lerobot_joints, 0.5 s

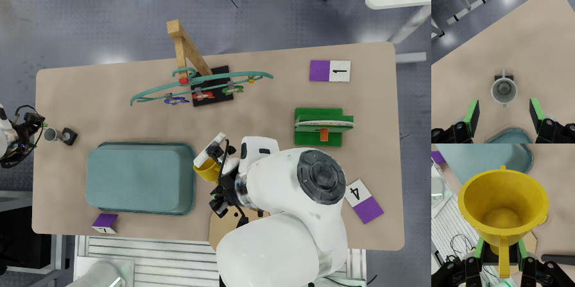R joints 44 -17 -18 -130 28 116 -30, 392 -106 213, -15 51 -85, 67 -58 -46, 47. L joints -26 -10 27 -131 28 129 -74, 532 472 146, 16 30 -94, 87 -49 0, 70. Camera 467 -210 860, 5 19 -98, 1 -98 -19
{"right_j1.pos": 43.6, "right_j2.pos": -16.8, "right_j3.pos": -18.0, "right_j4.pos": -129.8, "right_j5.pos": 28.3, "right_j6.pos": 115.7, "right_j7.pos": -29.6, "right_grip.pos": 54, "left_j1.pos": -26.2, "left_j2.pos": -10.3, "left_j3.pos": 26.9, "left_j4.pos": -131.1, "left_j5.pos": 28.0, "left_j6.pos": 129.5, "left_j7.pos": -74.2, "left_grip.pos": 81}

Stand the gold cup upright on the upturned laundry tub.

{"right_j1.pos": 47.6, "right_j2.pos": -14.2, "right_j3.pos": -16.4, "right_j4.pos": -129.8, "right_j5.pos": 35.6, "right_j6.pos": 122.7, "right_j7.pos": -37.3, "right_grip.pos": 8, "left_j1.pos": -26.2, "left_j2.pos": -10.3, "left_j3.pos": 26.9, "left_j4.pos": -131.1, "left_j5.pos": 28.0, "left_j6.pos": 129.5, "left_j7.pos": -74.2, "left_grip.pos": 81}
